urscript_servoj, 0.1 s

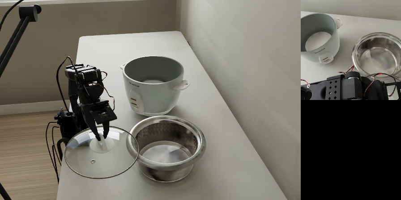R joints 63 -20 3 81 89, 100 -183 164, 17 -40 -90, -89 -45 3, 8. Camera 206 -766 661, 2 83 -56, 100 -2 0
servoj([1.1002, -0.3476, 0.0587, 1.4128, 1.5588])
rq_move(238)

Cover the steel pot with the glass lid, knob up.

servoj([0.9679, -0.2489, -0.0801, 1.3939, 1.5752])
rq_move(255)
